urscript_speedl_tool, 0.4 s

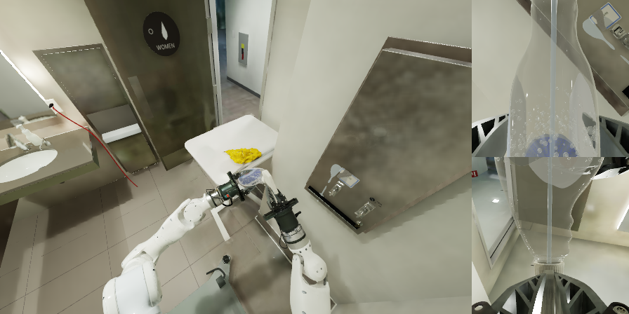R 136 521 340, -43 -47 77, -89 9 -45, 11. L 81 605 449, 88 -20 43, 44 67 -60, 56. Camera 780, 0 72 69, 100 -1 0

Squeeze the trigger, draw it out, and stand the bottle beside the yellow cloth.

speedl(in_tool([0.013, -0.002, -0.024, 0.00, 0.00, 0.00]), a=5) # right
rq_move(228) # right
speedl(in_tool([-0.001, 0.000, 0.000, 0.00, 0.00, 0.00]), a=5) # left
rq_move(210) # left
